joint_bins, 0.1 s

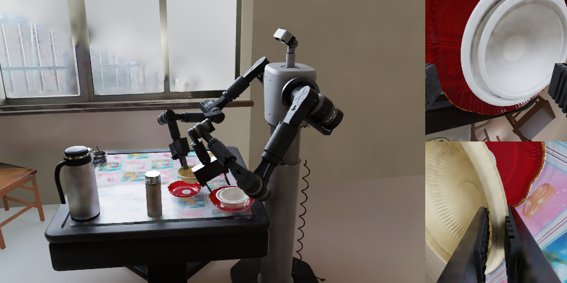R joints -42 97 60 -53 50 97 4, 522 19 98, -24 46 -86, 41 -75 -52, 11. L joints -126 -70 146 -107 -68 115 7, 376 277 109, -42 -5 -91, -89 -17 42, 80. Camera 567 1775 878, -10 -93 -34, -99 11 0

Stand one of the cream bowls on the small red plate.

130 130 131 133 126 124 132 22 128 128 128 128 128 128 128 255
